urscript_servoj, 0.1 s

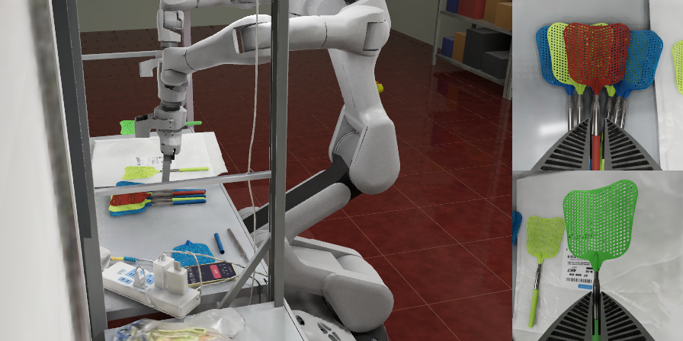R joints 32 -81 -109 -91 139 -71 -33, 314 -368 118, 11 23 -97, -6 -97 -24, 7. L joints -26 18 116 -80 -166 33 53, 375 -19 53, 10 -10 -99, -15 -98 8, 16. Base. Camera 582 1670 822, -25 -88 -40, -96 27 0
servoj([0.5605, -1.4194, -1.9039, -1.5834, 2.4268, -1.2469, -0.5796]) # right
rq_move(241) # right
servoj([-0.4528, 0.3149, 2.0211, -1.3953, -2.8956, 0.5746, 0.9285]) # left
rq_move(222) # left
set_base([0.000, 0.000, 0.0000])

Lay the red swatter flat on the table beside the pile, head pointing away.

rq_move(255) # right
servoj([-0.4451, 0.3148, 2.0211, -1.3925, -2.8927, 0.5733, 0.9190]) # left
rq_move(220) # left
